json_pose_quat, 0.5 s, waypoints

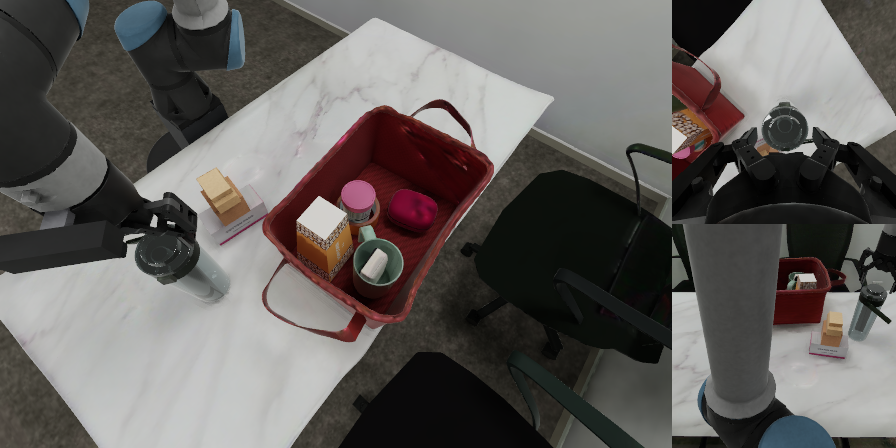R 474 -270 219, 0 -1 -100, -62 -79 0, 85. Camera 770 -222 603, -31 33 -89, 74 67 -1
{"arm": {"position": [0.474, -0.270, 0.219], "rotation": [0.003, 0.945, -0.327, 0.003], "gripper": 0.085}}

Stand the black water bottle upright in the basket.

{"arm": {"position": [0.472, -0.269, 0.178], "rotation": [0.005, 0.945, -0.326, -0.001]}}
